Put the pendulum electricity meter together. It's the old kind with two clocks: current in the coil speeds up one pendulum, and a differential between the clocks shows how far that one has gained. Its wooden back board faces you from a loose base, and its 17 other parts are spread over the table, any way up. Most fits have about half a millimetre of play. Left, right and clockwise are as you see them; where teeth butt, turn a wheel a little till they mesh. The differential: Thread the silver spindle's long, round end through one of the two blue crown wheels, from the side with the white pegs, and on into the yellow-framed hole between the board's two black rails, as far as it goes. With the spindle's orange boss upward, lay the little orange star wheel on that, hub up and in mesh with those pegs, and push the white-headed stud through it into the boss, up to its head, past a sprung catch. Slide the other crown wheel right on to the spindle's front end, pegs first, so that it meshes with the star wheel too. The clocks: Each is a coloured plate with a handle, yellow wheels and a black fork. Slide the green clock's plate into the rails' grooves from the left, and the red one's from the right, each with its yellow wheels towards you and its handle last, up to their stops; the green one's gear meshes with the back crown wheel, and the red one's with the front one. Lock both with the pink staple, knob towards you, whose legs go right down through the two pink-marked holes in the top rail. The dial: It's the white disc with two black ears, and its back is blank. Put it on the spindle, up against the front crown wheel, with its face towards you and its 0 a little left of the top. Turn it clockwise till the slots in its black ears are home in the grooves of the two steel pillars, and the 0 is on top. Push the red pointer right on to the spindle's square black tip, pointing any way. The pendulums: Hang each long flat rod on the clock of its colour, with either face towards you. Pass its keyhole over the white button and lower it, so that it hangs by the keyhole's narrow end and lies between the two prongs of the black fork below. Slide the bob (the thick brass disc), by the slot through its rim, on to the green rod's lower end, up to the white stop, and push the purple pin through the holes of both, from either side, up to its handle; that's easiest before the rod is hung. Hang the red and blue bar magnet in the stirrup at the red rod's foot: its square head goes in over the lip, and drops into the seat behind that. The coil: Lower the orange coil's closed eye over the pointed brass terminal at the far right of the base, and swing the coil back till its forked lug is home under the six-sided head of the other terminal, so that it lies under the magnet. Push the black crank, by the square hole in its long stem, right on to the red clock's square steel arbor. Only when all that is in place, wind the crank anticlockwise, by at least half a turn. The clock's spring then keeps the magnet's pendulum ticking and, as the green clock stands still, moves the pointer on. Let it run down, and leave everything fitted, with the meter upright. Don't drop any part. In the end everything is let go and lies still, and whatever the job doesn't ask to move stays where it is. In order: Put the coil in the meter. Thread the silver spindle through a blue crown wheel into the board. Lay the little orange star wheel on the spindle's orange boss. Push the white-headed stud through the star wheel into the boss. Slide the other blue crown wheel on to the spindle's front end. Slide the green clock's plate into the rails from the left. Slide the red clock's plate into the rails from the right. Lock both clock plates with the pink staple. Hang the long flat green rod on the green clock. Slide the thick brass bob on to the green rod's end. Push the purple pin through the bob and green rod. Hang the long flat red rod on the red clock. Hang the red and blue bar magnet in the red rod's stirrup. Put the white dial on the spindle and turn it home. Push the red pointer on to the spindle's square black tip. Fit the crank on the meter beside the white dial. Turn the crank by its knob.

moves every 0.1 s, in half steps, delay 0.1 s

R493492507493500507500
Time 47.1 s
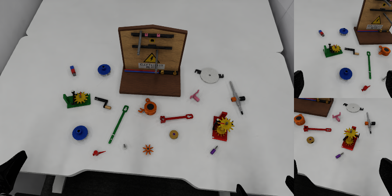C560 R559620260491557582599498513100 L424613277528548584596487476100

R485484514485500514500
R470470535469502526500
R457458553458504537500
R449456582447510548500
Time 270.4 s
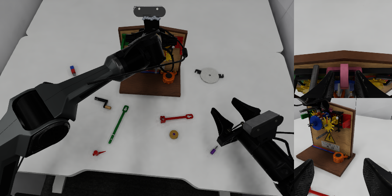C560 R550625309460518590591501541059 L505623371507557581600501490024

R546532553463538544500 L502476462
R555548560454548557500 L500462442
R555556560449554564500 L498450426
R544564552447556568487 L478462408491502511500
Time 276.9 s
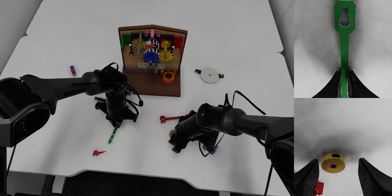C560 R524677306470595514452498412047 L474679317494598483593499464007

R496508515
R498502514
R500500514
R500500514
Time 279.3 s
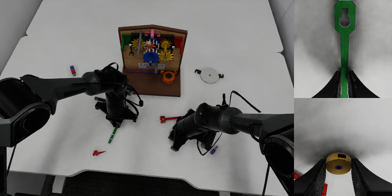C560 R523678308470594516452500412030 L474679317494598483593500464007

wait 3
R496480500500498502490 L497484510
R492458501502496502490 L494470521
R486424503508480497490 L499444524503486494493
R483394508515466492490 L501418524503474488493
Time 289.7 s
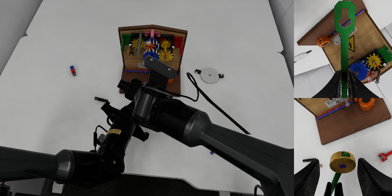C560 R498630323494579562588534466045 L490639317522543587426449544007

R519464494
R523450491
R544460479494504503500
R565476469488508501500
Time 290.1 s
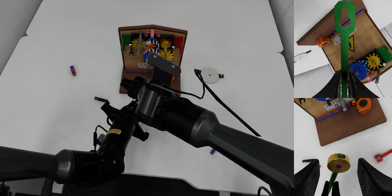C560 R501626322494579562588533466045 L490639317522543587426449544007

R591514446478514502500
R609546428470518503500
R613570413464522504481
R611576410464524506481
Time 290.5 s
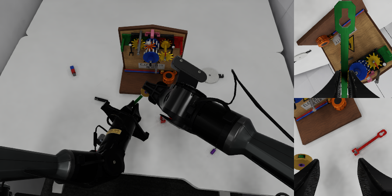C560 R516628314499585552584529454041 L490638317522543587426449544007

R609580412462524502490
R609584414462524500500
R610588424461522494500
R611594430459520490500
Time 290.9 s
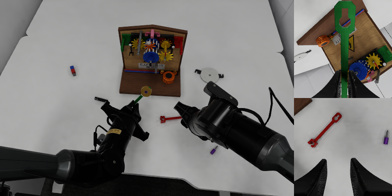C560 R535641300506594533576518437027 L490638317522543587426449544007

R595606449465514492500
R579616463473510493500
R544616483484506498500
R522608496492502503500
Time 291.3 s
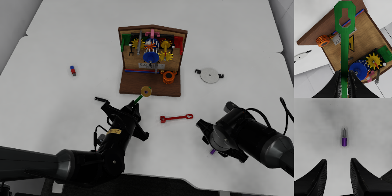C560 R551658291514598513570500429027 L490638317522543587426449544007

R506580501
R502558502
R500532500
R500518498
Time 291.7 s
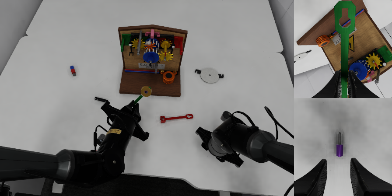C560 R553670291513598512571499429027 L490638317522543587426449544007

R500508496
R502506496
R502506496
R502506496
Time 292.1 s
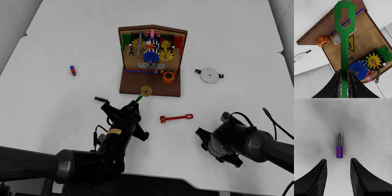C560 R553671291513598512570499429027 L490638317522543587426449544007

R500504496
hold
hold
hold
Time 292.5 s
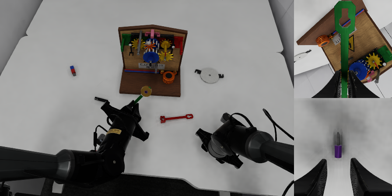C560 R553672291513598512570499429027 L490638317522543587426449544007

hold
R502512502
R502522504
R503526506
R503522506
R502512504
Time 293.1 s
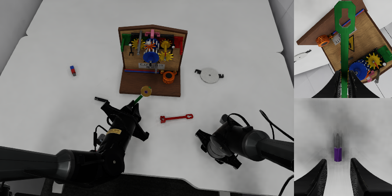C560 R554675291513599511570499429027 L490638317522543587426449544007

R502512504
R502514504
R502516504
R504516502
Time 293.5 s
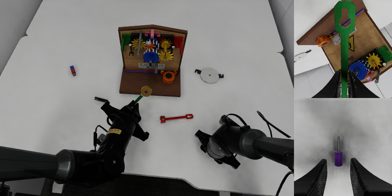C560 R554677292513599511570499429027 L490638317522543587426449544007

R502512502
R502506502
hold
hold
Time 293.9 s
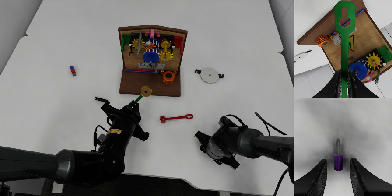C560 R554679292513599511570499429027 L490638317522543587426449544007

hold
R500500500500500500473
R500500500500500500473
R500500500500500500487
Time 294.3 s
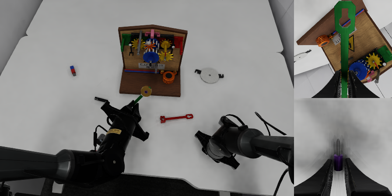C560 R554679292513599512570499429011 L490638317522543587426449544007

R500500500500500500492
R500500500500500500492
R500500500500500500492
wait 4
R498486498498502502492
R494474497494504505492
R463460496486508518492
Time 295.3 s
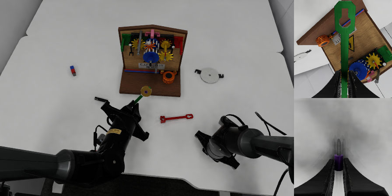C560 R554679292512599511570499429009 L490638317522543587426449544007

R437452497477512531492
R401442501473508549492
R376434503475504563492
R359418513482496574492
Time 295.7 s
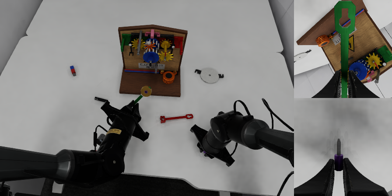C560 R544672291496600499565502424009 L490638317522543587426449544007

R350404524491492579492
R355388536501490582492
R362376543509488582492
R375366550519486580492
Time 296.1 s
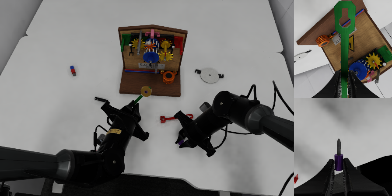C560 R522659295456589493561524425009 L490638317522543587426449544007

R385356553525486580492
R403358553530488573492
R419360551531490567492
R439378547530492557492
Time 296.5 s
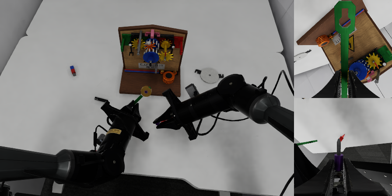C560 R505639304424565499549556433009 L490638317522543587426449544007

R452392541527494547492
R470426535520494534492
R481452530515496523492
R490472519510496515492
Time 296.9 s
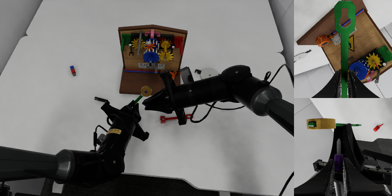C560 R498626311412547504536573441009 L490638317522543587426449544007

R493480511507498509492
R494480503505498508492
R494480501505498506492
R494480501505498506492
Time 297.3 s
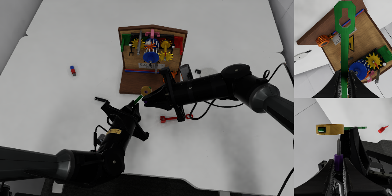C560 R498625313411545505534574442009 L490638317522543587426449544007

R494480501505498506492
R494482501503498506492
R496486500
R498492500
R500496500
